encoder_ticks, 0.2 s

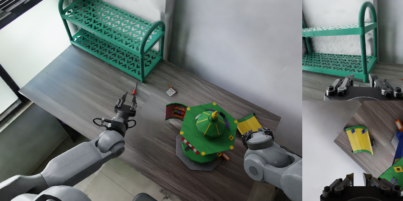R joints 60 67 -109 114 -55 17 -48, 561 -63 278, 68 5 -73, -54 71 -46, 22. L joints 77 -45 -19 -101 -42 1 -38, 509 451 144, 89 37 -26, 35 -93 -9, 35. Camera 62 53 1073, 43 28 -86, 54 -84 0
2733,2805,807,3348,1420,2246,1506,22,2929,1532,1827,896,1574,2059,1615,35

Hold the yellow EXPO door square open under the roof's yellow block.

2689,2813,790,3328,1376,2233,1509,23,2903,1510,1842,952,1572,2042,1634,34
